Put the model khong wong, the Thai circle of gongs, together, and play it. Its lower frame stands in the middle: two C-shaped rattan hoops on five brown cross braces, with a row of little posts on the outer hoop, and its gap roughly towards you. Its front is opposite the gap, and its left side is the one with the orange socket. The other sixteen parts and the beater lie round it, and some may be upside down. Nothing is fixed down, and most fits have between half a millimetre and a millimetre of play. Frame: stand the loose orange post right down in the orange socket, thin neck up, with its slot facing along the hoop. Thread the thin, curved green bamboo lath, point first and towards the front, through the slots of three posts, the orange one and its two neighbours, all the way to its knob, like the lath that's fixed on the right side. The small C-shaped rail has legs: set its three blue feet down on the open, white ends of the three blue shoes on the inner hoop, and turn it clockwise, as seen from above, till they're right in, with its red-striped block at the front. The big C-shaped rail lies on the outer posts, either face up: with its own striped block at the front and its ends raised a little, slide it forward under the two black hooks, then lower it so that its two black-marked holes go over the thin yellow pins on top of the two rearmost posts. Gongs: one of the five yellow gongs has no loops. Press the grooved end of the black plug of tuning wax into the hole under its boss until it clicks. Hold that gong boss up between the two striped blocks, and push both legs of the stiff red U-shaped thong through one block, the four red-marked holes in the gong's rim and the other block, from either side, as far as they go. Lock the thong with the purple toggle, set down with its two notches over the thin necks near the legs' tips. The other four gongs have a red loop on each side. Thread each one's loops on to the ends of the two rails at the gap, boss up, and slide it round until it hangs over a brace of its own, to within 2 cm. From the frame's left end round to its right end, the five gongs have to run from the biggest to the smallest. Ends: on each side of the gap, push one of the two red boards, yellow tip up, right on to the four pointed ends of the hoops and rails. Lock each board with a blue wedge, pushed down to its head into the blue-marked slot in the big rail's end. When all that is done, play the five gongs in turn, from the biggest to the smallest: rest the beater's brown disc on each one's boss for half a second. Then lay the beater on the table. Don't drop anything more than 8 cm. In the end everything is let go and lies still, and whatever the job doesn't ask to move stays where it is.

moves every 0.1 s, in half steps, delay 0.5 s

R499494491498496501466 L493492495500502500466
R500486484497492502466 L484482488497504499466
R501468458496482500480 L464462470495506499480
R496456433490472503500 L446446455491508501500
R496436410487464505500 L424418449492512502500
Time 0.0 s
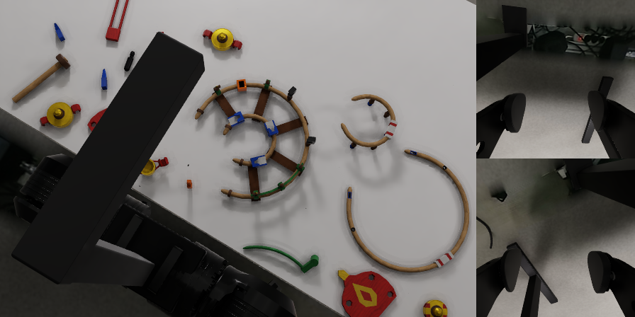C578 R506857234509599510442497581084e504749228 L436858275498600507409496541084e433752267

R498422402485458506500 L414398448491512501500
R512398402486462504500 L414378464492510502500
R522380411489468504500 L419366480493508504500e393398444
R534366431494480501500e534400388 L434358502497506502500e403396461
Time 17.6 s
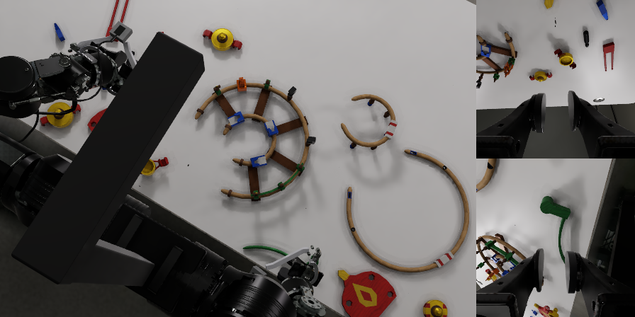C578 R526786257494585553455545423026e539713187 L450752349533582546419499559029e383696308

R498506508
R496514516
R493524527
R489532532
R492530526
R496524516e503518517
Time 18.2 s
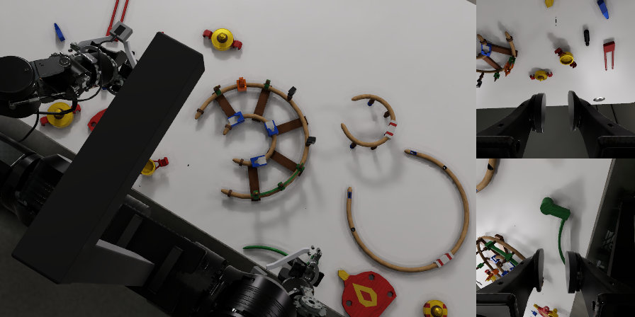C578 R527787257494585552456545422026e539714187 L450752349533582546419500559029e383696308

R498520508e508510514
R499520505
R499516503
R498514504
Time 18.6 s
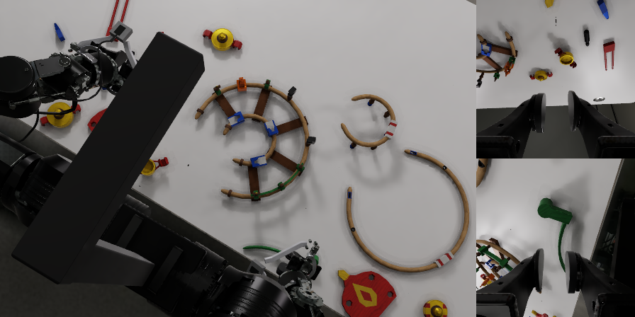C578 R526792260494585552456544422026e538719190 L450752349533582546419500559029e383696308

R493508504
R496502505
R495502503500500500474
R495502503500500500474
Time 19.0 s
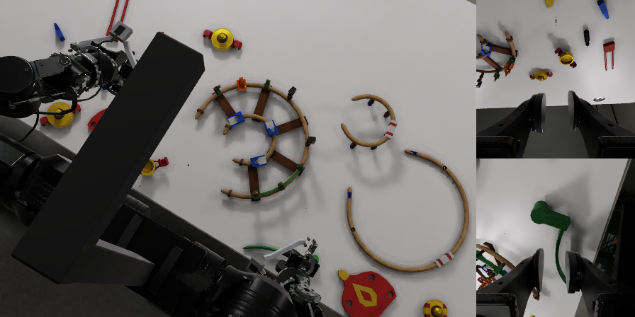C578 R526796261495586552456544422026e538721192 L450752349533582546419500559029e383696308

R495500503502498499488
R495500503
R494500501
R496500500
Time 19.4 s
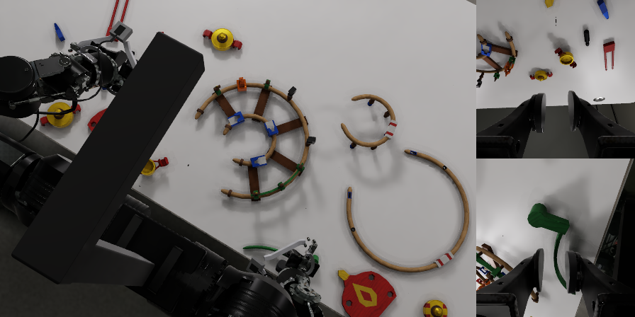C578 R526797261494585552456544422012e538722192 L450752349533582546419500559029e383696308

hold
hold
hold
hold
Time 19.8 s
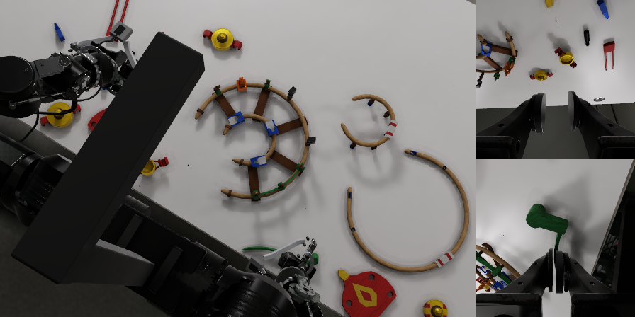C578 R525797261494585553456545422003e537722192 L450752349533582546419500559029e383696308

R502488499 L501490506504500500510
R501478497 L503480512508500498510
R501452502 L506468531520500495505
R502434499 L509462548529500495500
R498408508509498504498 L515458561540502493500
R494394513517494506498e545432490 L519454572551502491500
R485392522527488507498e549424492 L521446569554504489500
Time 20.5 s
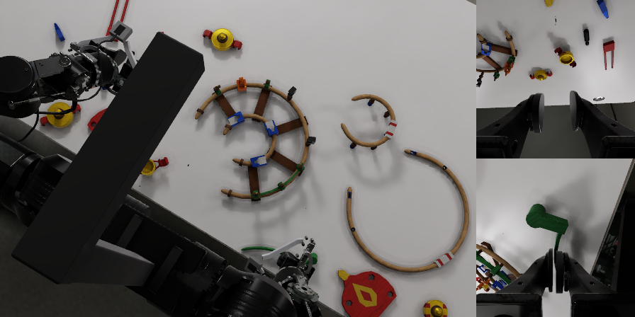C578 R525795262494585553457545422003e538721192 L450750350534581548419499559038e383696308

R480398530536482509498 L524440560553506488500
R473412537544476512498 L523432551552506490500e509544495
R474428538546472508498 L522426545553506492500e511548496
R470444540546466508498 L524424533552508490500
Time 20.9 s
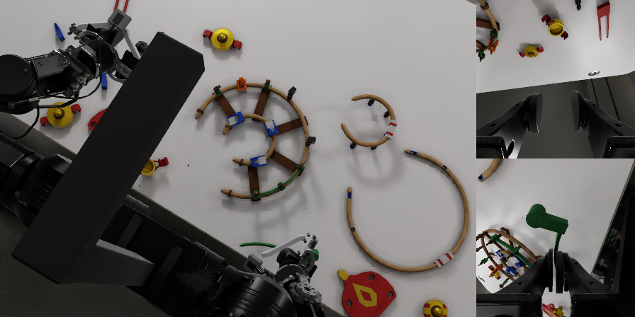C578 R524779264492581558456549425003e542714190 L453741362538562568420485558038e383697309

R471450545549464508498 L523426524551508491500
R476460551549460504498 L525420515553510492500
R475462556551458500498 L527416507556512493500
R477464560550456499498 L527420496557512495500e518542499
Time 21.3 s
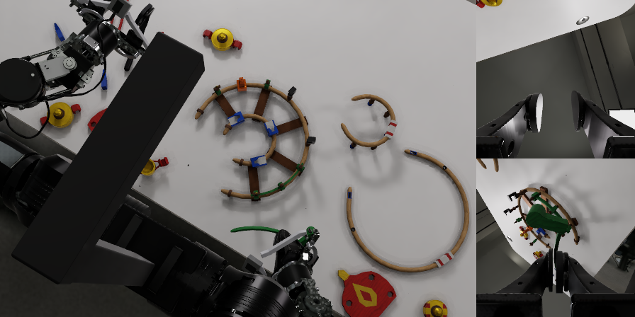C578 R518760273476558578462568437003e548704190 L458724373545527585421467552038e385703309

R475466561549452497498 L529424486556514497500e521546500
R477468564550450490498 L530430476555514496500
R478470566548448486498 L528438469555514498500
R477472564544446484498 L531442459556518500500
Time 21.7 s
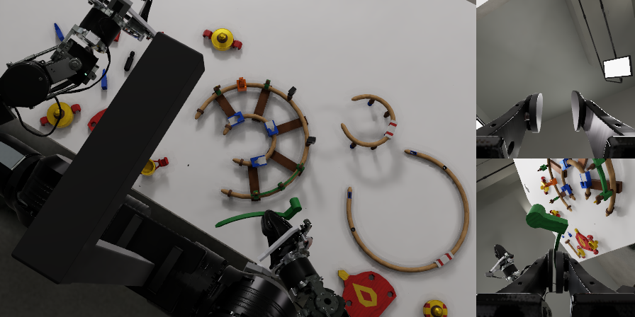C578 R511752281449530581475585453003e549708193 L463707376552490585423452542038e387709309

R477474564543444482498 L533448453557518502500
R477474564540444477498 L533460446558518503500e526530508
R477476564538444473498 L535468440557518506500e527532507
R478478557532450475498 L533480437555518507500
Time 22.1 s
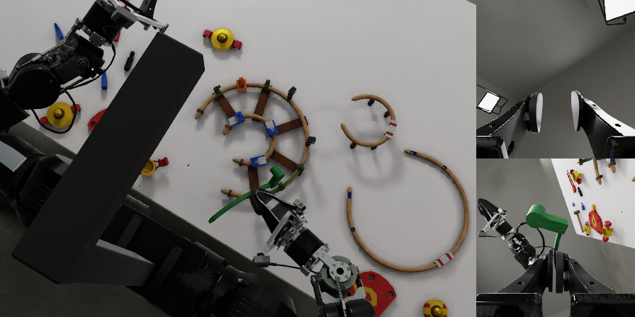C578 R504748290422510562492596474003e549720205 L469692370561457567427437526038e390715309

R480482553525456476498 L533486434556520509500
R484484540520464479498 L533502434555520512500
R487486533517472481498 L533512434556520513500
R492490521511482487498 L534526436554520517500e530520512
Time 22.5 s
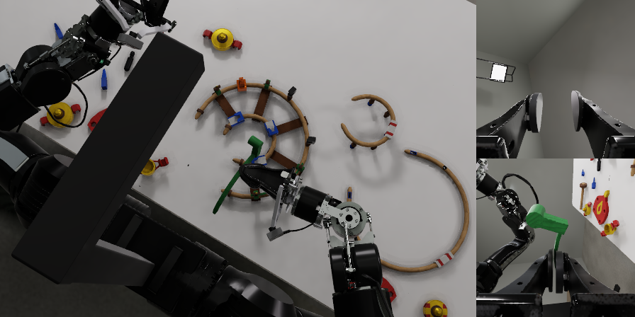C578 R499746299405512529512599499003e551729226 L476683358571438534432427507038e394718311

R495492515508488493498e518470536 L531534438554520517500e532522511
R500496507505494497498e521470520 L526544445551520516500
R505496504 L525550451552520521500
R508496502 L524562458551518524500
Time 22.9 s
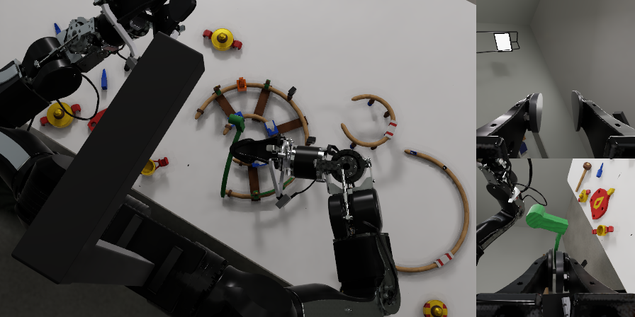C578 R495744307403525507525595516003e553728244 L482683343579439496439422485038e398721314

R507496500 L521568465551518524500e531514514
R505496501e513482502 L517576474548518527500e533516513
R505496501e515480503 L513576483548516527500
R507500500 L508578493547514528500
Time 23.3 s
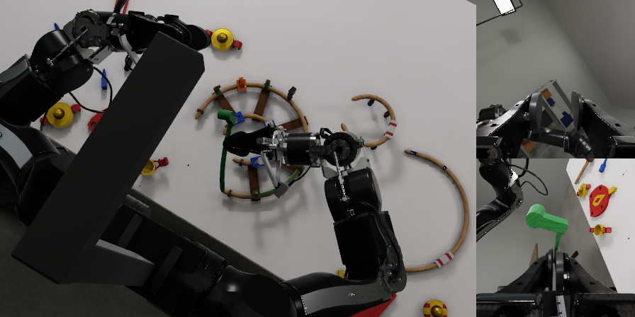C578 R494744308404528501527594521003e554725250 L488692330584460463447424463038e402723316

R504498502 L504580500545514529500
L500572507539512528500
L498562513536510525500
L499550514528508521500
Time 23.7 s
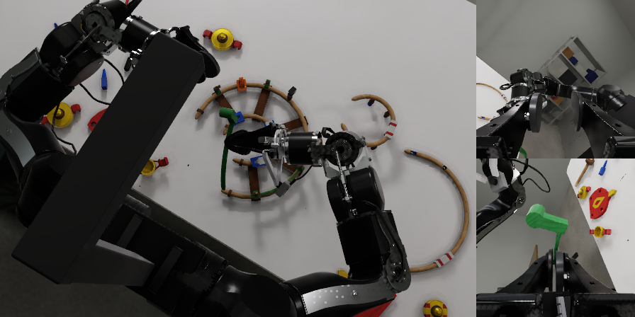C578 R494744308404528502527594521003e555724250 L490709324582495443456432442038e407724319

Re509484504 L498538513521506516500
Re512484505 L501524509513504511500e497476515
L501516506508502507500e492472514
L495510507506500506500
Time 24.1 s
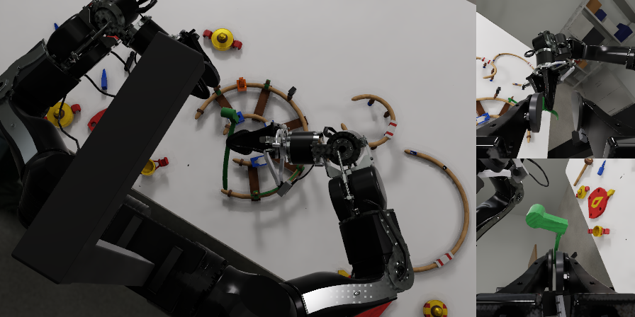C578 R494743309404528502527594521003e556722250 L489724325575530440463443426038e409722322

L497502506
hold
hold
hold
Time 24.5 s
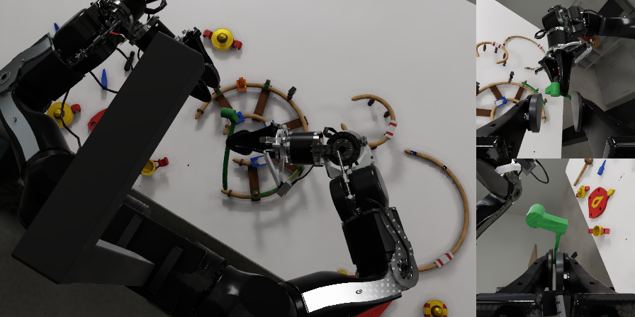C578 R495743309404528502528594521003e557721250 L489730326569542441465449422038e410720324

hold
hold
hold
L506506494
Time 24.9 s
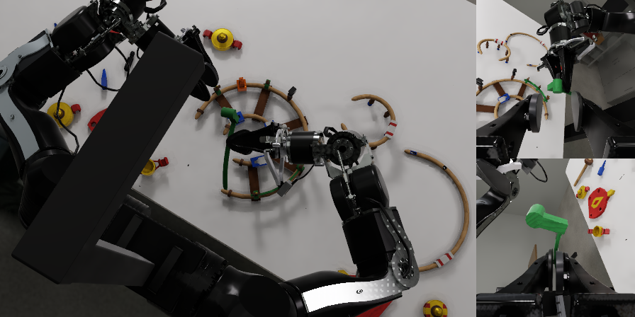C578 R494743309404528502527594521003e557721251 L489730327569543442465449421038e409718325

L510512485499498498500
L520520470
L530526460497498499500
L534524459
L532520460e519520496
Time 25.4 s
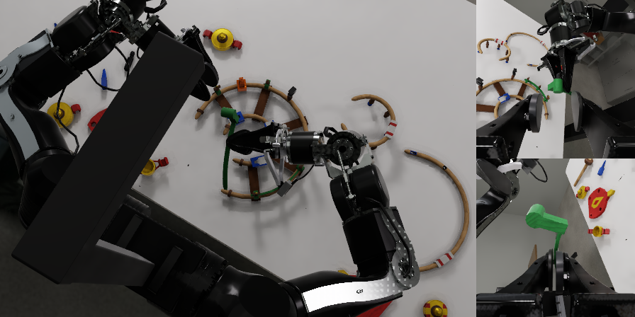C578 R494743309404528502527594521003e558721251 L489731327569544443466450420038e410719325

L525512471e514512501
L516508479
L508502490
L504500491
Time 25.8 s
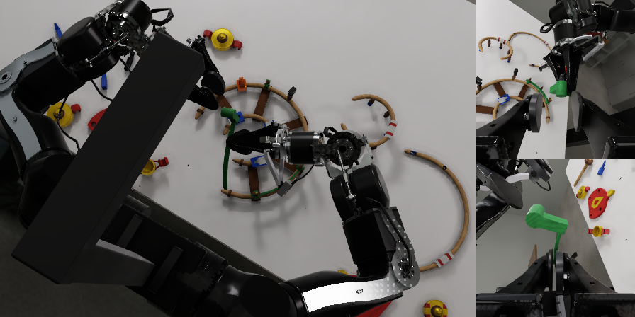C578 R494743309404528502527594521003e558721251 L494735323571544445469449420038e411722324

L503500494498502501462
L503500494498502501462
L501502495500502500477
L501502497500502500484
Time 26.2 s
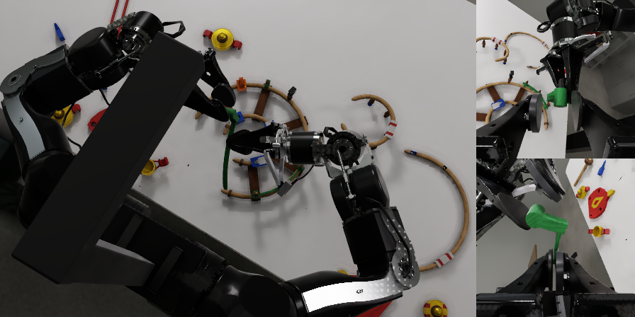C578 R494743309404528502527594521003e558721251 L497737320571543444468449420038e412724323

L501502497500502500484
L501502497500502500484
hold
hold
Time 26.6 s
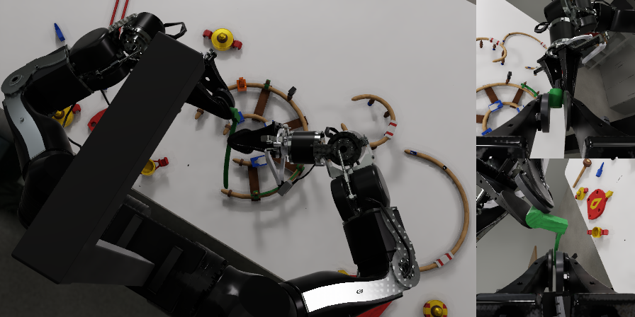C578 R495744309404528503528594520003e558720250 L497737319571542444468449421017e413724323

hold
hold
R500500500500500500524
R500500500500500500524
R500500500500500500516
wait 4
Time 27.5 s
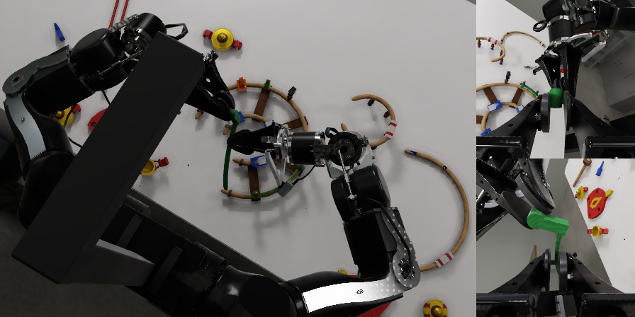C578 R495744309404528503528594521024e558720250 L497737318570543443466449421017e413724323

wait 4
R513496499
R525492499
R548486500
R568484502499504498500
R562464508500516507500 L498494501495498496490
R546446508500524516500e525468464 L496490505490496494490
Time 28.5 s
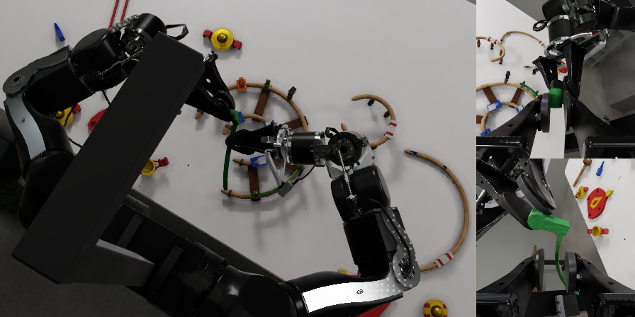C578 R495743308404527502527594521025e558720250 L497737318570543443466449421017e413724323

R533448509497540530500e520484442 L491490501474494487490
R529458511495552540500 L486490499463492480490
R525476506491558547500 L482496497446486476490
R523488503484560549500 L479500496435480473490
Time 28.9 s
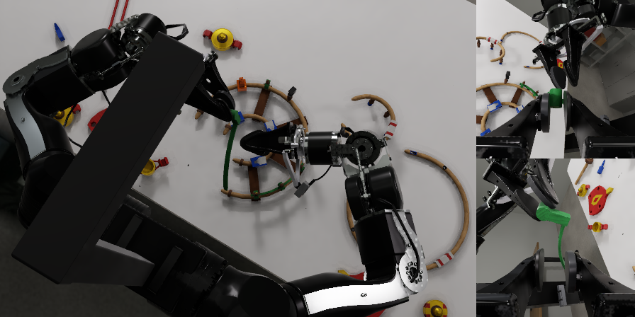C578 R504739308403524504525595520025e561717247 L498737318571541442466449421017e413724323

R522496501480560549500 L477508493432478475490e486560420
R522500501477558548500 L478510490430478476490e496572403
R520506502472558547500 L480510486425474474490
R518508503470558548500 L480516486422474478490
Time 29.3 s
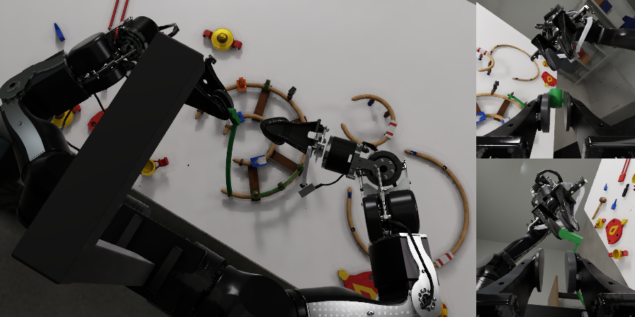C578 R510727313407499538505599515025e562716236 L496732318578514439460436434017e410728318

R516510504466558545500 L479518487424472482490
R515512505463556544500 L479518487426472485490e496536382
R512510505461552544500 L479518484426472488490e501530370
R510512508459550545500 L479516484425468486490
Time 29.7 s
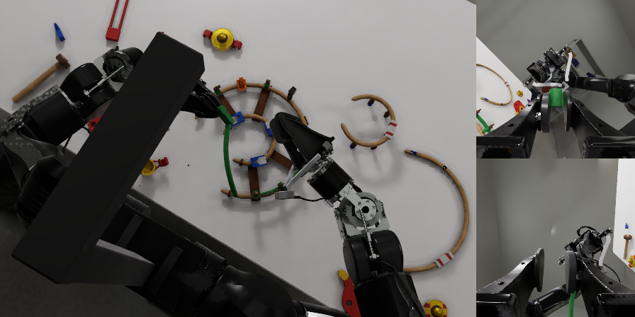C578 R516724316437479575476597507025e559719224 L492731317585472456454419463017e407736304

R512512512457548541500e453562539 L479522484423470492490
R511510515456546540500e448566570 L478524485425472495490
R512510516456544540500 L477524484426472497490e505482374
R508506521455540538500 L478526483426472499490e511476376
